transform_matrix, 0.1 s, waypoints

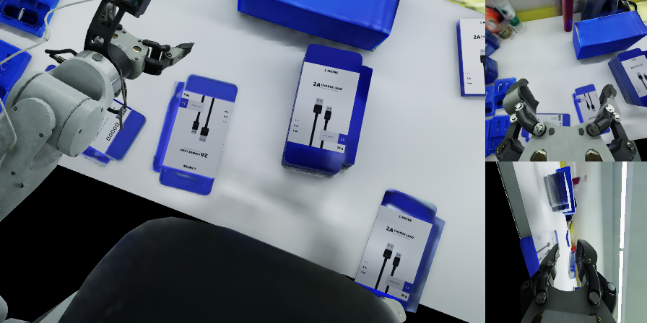R 175 -247 81, 87 49 -5, 13 -14 98, 31. L 454 248 224, 81 -12 -57, -16 -99 -2, 120. Camera 185 0 1037, 14 5 -99, 35 -94 0
right matrix: -0.469 0.134 0.873 0.175 0.863 -0.142 0.485 -0.247 0.189 0.981 -0.049 0.081; gripper: 0.031
left matrix: 0.563 -0.157 0.811 0.454 -0.105 -0.987 -0.119 0.248 0.819 -0.018 -0.573 0.224; gripper: 0.120

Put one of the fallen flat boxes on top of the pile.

right matrix: -0.468 0.147 0.872 0.163 0.868 -0.112 0.485 -0.253 0.169 0.983 -0.075 0.070; gripper: 0.032
